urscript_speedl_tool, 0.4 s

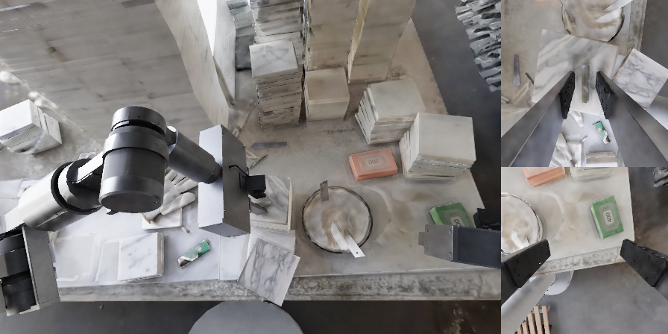R 276 554 100, 4 97 26, 98 1 -18, 94. L -65 552 190, 32 95 2, 6 0 -100, 26. Camera 696, -13 89 44, 99 15 0

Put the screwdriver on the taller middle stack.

speedl(in_tool([0.000, 0.000, 0.000, 0.00, 0.00, 0.00]), a=5) # right
rq_move(0) # right
speedl(in_tool([0.004, -0.008, -0.042, 0.01, 0.02, -0.03]), a=5) # left
rq_move(184) # left
